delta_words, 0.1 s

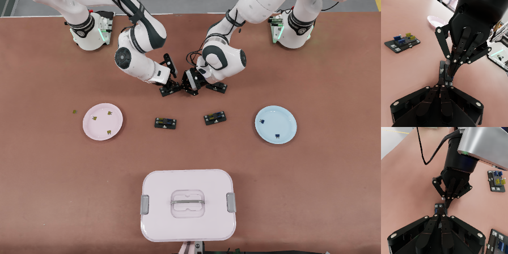R -105 977 578, 40 88 24, 38 8 -92, 3. L -74 1012 574, -75 66 1, -35 -42 84, 0. Camera 1034, -2 94 35, 100 2 0

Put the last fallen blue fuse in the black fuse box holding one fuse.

R right 1 down 11 away 1 tipaway 0 close 3 L down 3 away 1 tipaway 0 close 1
